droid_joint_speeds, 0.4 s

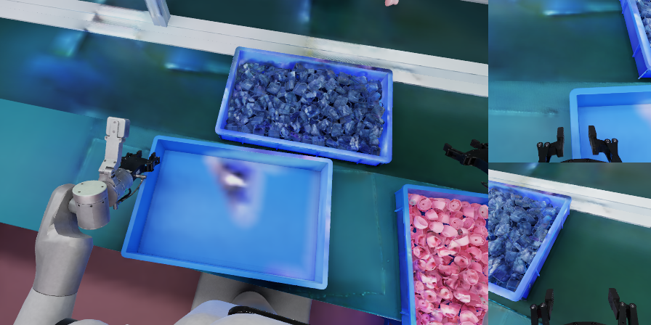R joints 19 39 9 -74 6 39 52, 557 -444 169, 74 30 -60, 36 -93 -2, 70. L joints 30 34 -24 -125 -51 56 13, 381 384 113, 71 4 -70, 6 -100 0, 33. Camera 139 53 860, 35 7 -93, 20 -98 0

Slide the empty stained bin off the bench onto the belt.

[0.00, 0.00, 0.00, 0.00, 0.00, 0.00, 0.00, 0.00, 0.08, 0.00, 0.04, 0.04, 0.05, -0.12, -0.04, 0.54]
